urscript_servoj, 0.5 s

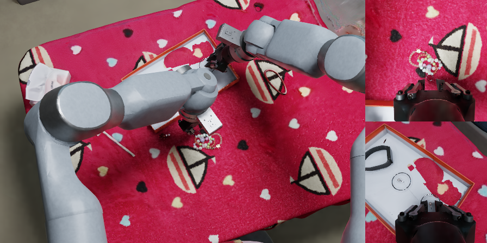R joints -159 -75 58 60 98 -7 -22, 603 -110 25, 22 38 -90, 86 -50 0, 16. L joints 158 87 -75 -78 -20 1 47, 405 -35 42, -9 -4 -100, -40 92 0, 26. Camera 132 61 1302, 24 -5 -97, -20 -98 0
servoj([-2.7700, -1.3119, 1.0205, 1.0409, 1.7188, -0.1216, -0.3772]) # right
rq_move(215) # right
servoj([2.7543, 1.5124, -1.3093, -1.3650, -0.3436, 0.0242, 0.8199]) # left
rq_move(191) # left

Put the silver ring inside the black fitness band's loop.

servoj([-2.5795, -1.1789, 1.0265, 1.2821, 1.6716, -0.1655, -0.3506]) # right
rq_move(128) # right
servoj([2.7719, 1.4966, -1.3356, -1.3648, -0.3244, 0.0312, 0.8357]) # left
rq_move(189) # left
